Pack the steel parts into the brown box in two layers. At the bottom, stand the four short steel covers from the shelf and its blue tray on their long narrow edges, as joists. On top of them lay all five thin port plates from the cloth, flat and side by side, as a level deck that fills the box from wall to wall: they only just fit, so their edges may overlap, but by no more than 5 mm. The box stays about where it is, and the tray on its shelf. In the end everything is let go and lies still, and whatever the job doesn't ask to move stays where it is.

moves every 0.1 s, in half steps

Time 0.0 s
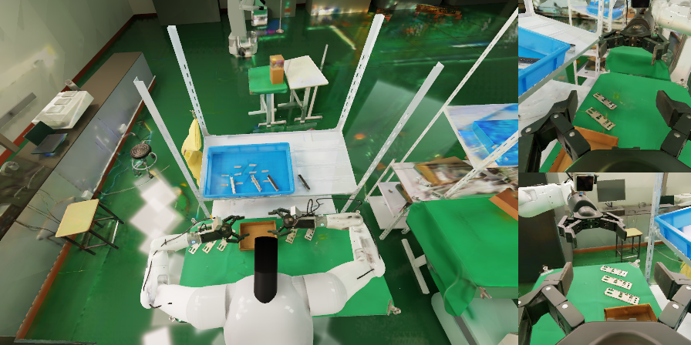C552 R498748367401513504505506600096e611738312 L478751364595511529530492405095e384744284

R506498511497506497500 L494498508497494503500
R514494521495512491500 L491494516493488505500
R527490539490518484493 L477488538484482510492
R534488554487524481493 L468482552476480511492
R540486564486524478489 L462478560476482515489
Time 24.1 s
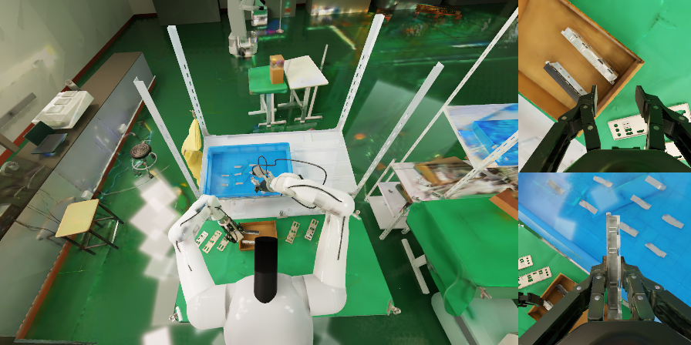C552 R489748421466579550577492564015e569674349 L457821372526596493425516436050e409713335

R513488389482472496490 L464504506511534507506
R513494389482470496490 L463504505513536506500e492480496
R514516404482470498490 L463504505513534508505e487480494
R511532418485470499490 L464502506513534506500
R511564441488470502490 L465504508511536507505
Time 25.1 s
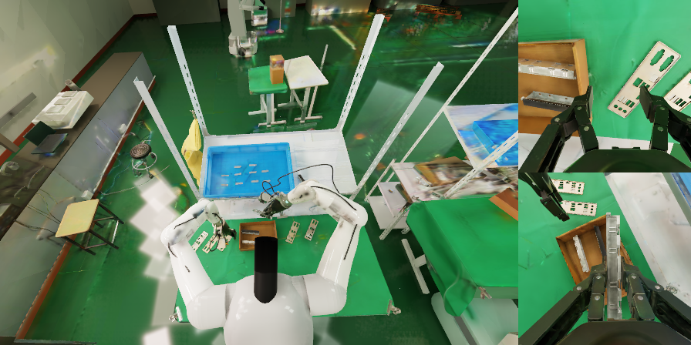C552 R494780393450585514535505594015e587696347 L442825374513599501401513499060e403710331

R505610509508484504490 L464508506511536507506
R507610508509486501490 L464508506513534506506
R505608509508484499490 L463510505513534506506
R505610509506484500490 L463512505511534507500
R504606511502484499490 L465512504511534507500
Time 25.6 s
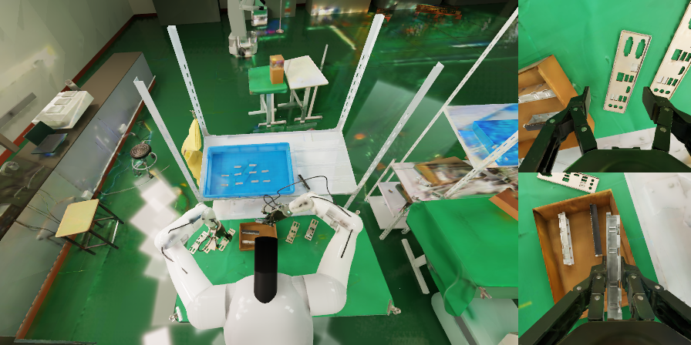C552 R496807394448584512521499598015e589713346 L435827375509599507405506529066e398710327

R501602508497480499490 L467512503510532505500
R494574508496486499490 L473508503510524503500
R492552503496490501490 L480506503508518504500
R491520505 L488504502503510503500
R492502503 L492502503
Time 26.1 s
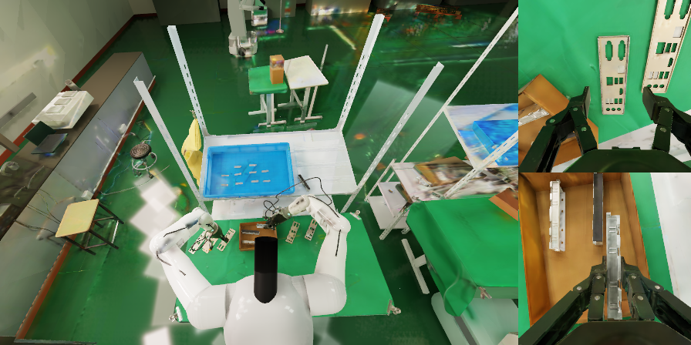C552 R497826394448585503509501600015e580724348 L430829375507599512413501549067e394711323

R491492505 L496500501
R494492506
R494492506
R494492506
R496494506
R495494504
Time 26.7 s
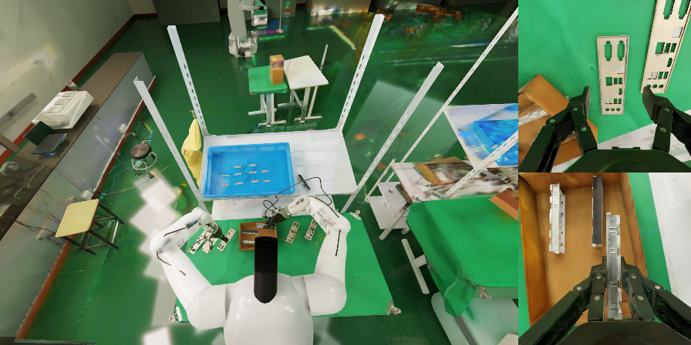C552 R497825395448585504509501600015e580724348 L429829375507599512413501549067e394711323

R497496503
hold
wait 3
R500516500
R500532500
R501548497
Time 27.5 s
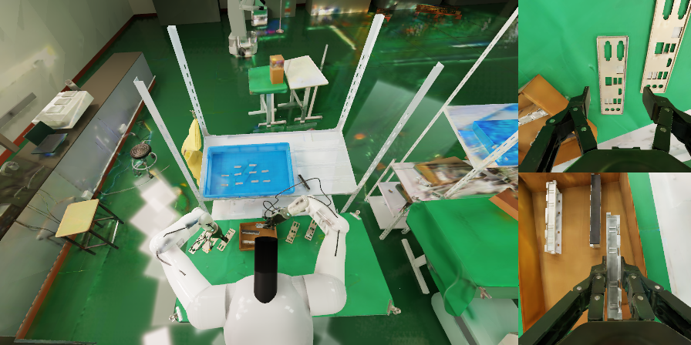C552 R496828396447585504508500600015e579726348 L429829375507599512413501549067e394711323

R500548500
R499542498
R499524498
R501520497
R500520500
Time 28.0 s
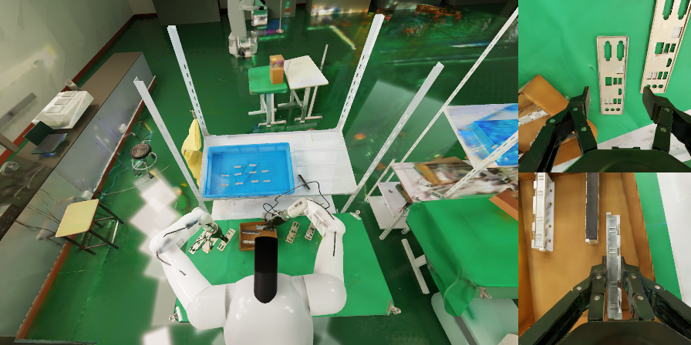C552 R496835396447585504508500600015e576730347 L429829375507599512413501549067e394711323

R501522496
R499518498
R501518497
R501518497
R501518497
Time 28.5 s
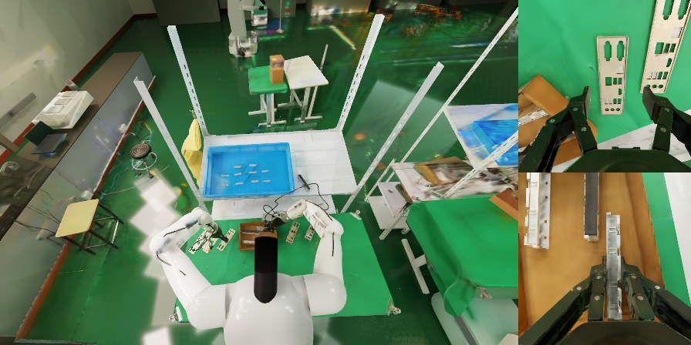C552 R496840396447585504508500600015e575732347 L429829375507599512413501549067e394711323

R499514498
R499508498500500500516
R499504498500500500516
R501502497500500500514
R501504497500500500505
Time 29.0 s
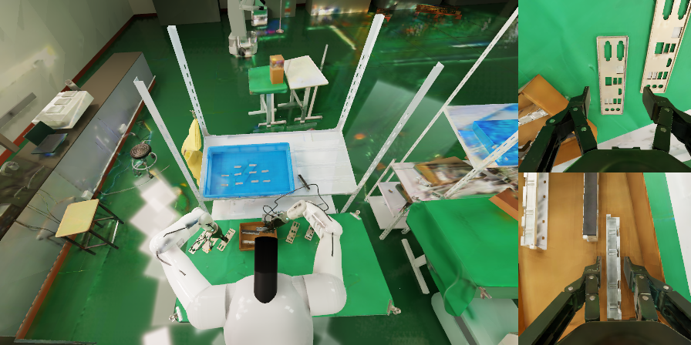C552 R496841396447585504508500600029e574733347 L429829375507599512413501549067e394711323

R503504497
R506504498
R504502501
hold
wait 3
R500478500
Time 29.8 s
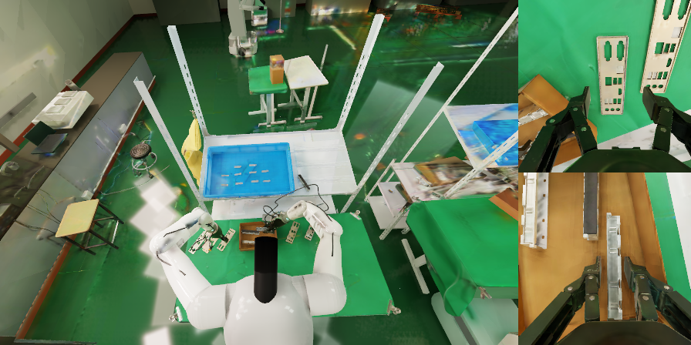C552 R496841395447585504509501600029e575732347 L429829375507599512413501549067e394711323

R500458500
R503422503
R509404501499502498500
R521392505501508497500
R533394503504512499500
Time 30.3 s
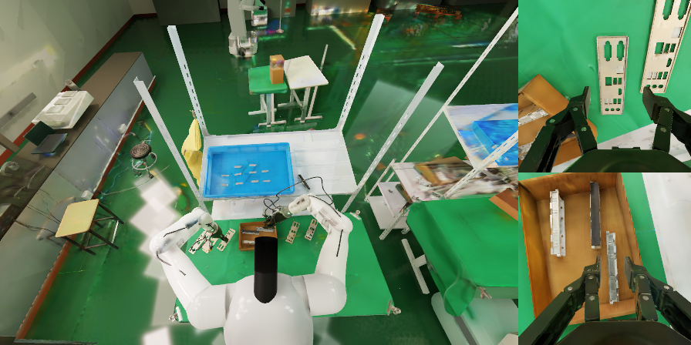C552 R498819395448585506514501599029e584720347 L429829375507599512413501549067e394711323

R550398503504516499500
R561402504503520497500
R563404503503522497500
R560404502503522497500
R560402502499520498500
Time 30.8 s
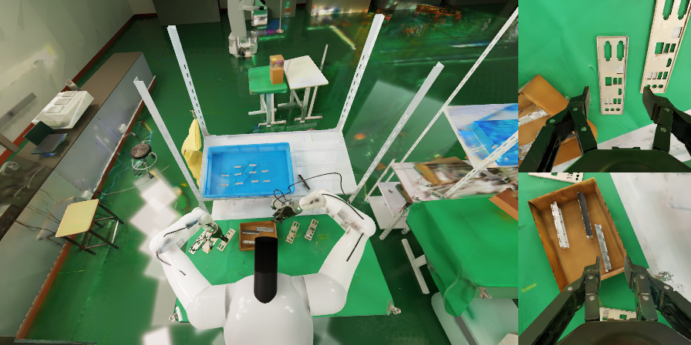C552 R512795396451586517532500595029e598705340 L429829375507599512413500549067e394711323

R561402504497518499500
R556400503496520499500
R556400501497522499500
R556398501499524498500
R558400501499524498500
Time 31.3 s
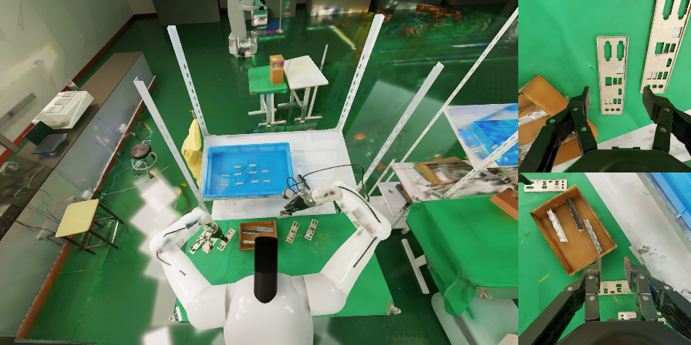C552 R527770396457587523550502586029e604691334 L429829375507599512413500549067e394711323

R558402509503524497500
R563406516505528496500
R565426534509530497500
R569446550509532497500
R568476567509532497509e506472481
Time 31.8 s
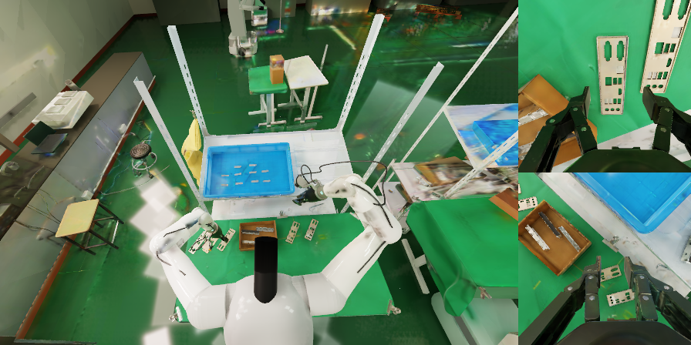C552 R544752405467586538571496570031e606682329 L429829375507599512413500549067e394711323

R568494582509532497509e502480489
R565512592508530497512
R558522596506526498507
R551530590502522499509
R552528586501522497506
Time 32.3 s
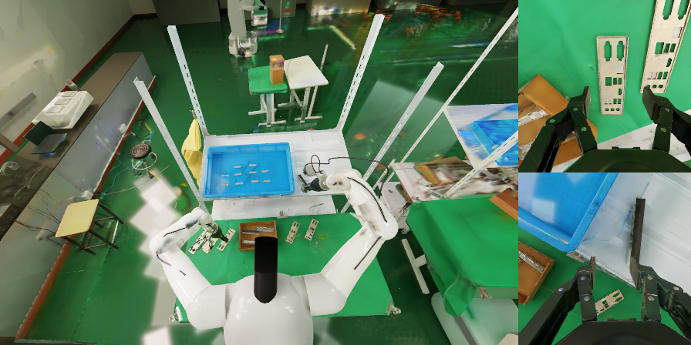C552 R560756427479585549586492551045e603681332 L429829375507599512413500549067e394711323

R539520567501518497506
R526516548502512499500
R511508526
R505504507
hold
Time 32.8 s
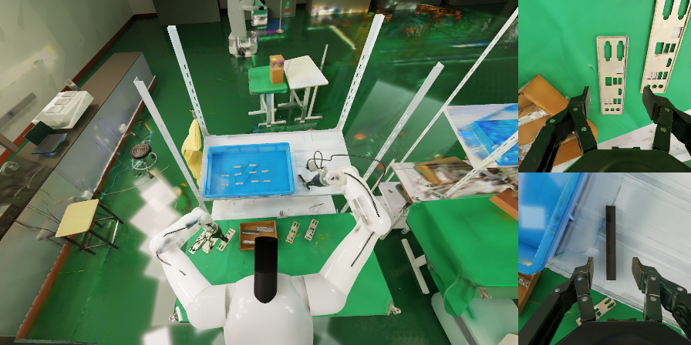C552 R564758436483584551589491544049e599682336 L429829375507599512413500549067e394711323

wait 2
R494518513499500498494
R488536526499500498494
R489546527500500500488
R491538522500500500491
R494532519500502500494
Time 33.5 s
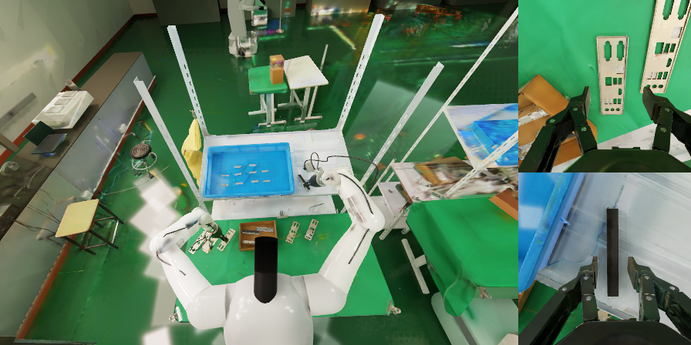C552 R562766441484584551589491544038e597686339 L429829375507599512413500549067e394711323

R493524517
R497518510
R499514509
R499514509
R499514509
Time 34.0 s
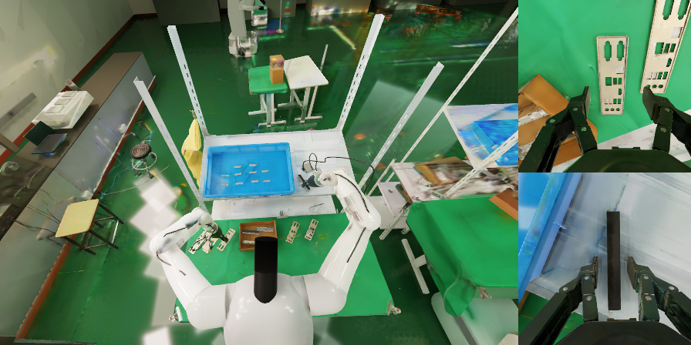C552 R561770443484584551590491543037e595688341 L429829375507599512413500549067e394711323

R496514508
R496514508
R498512507
R499506504500500500464
R501502502500500500464
